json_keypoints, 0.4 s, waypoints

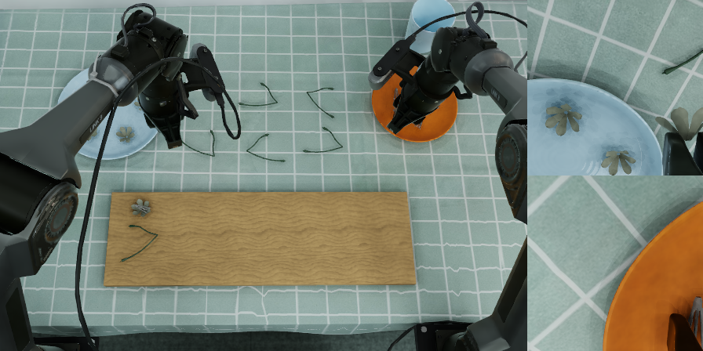R 401 -261 16, 9 9 -99, 73 -69 0, 14. L 362 136 82, -1 9 -100, -95 -31 -1, 9. Camera -2 10 847, 34 -3 -94, -3 -100 2
{"right": {"points": [389.6, -271.8, 134.9, 388.5, -248.9, 15.8, 413.4, -272.5, 16.0]}, "left": {"points": [364.1, 125.6, 201.1, 348.7, 131.9, 81.4, 376.0, 140.7, 81.7]}}

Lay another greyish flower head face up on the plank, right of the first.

{"right": {"points": [389.7, -272.0, 134.9, 388.3, -248.9, 15.9, 413.7, -273.0, 16.1]}, "left": {"points": [370.0, 114.8, 202.6, 390.1, 88.5, 86.5, 404.4, 110.1, 87.0]}}
